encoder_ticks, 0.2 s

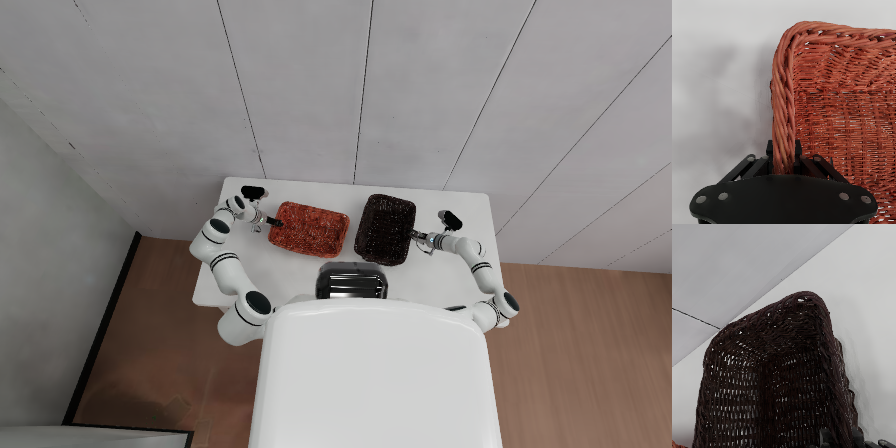R joints 22 86 69 65 87 -42 -166, 466 -231 84, 51 45 -73, -19 -77 -60, 16. L joints -58 -75 -2 -38 22 -38 34, 484 296 71, 33 -28 -90, -21 -95 22, 13. Camera -198 37 1333, 48 2 -87, 6 -100 2
2303,3029,2838,2793,3037,1566,159,16,1391,1197,2020,1620,2296,1615,2440,13

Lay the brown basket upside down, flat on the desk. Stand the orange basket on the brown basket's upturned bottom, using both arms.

2308,3016,2824,2820,3002,1571,211,0,1398,1219,2024,1581,2296,1639,2430,0
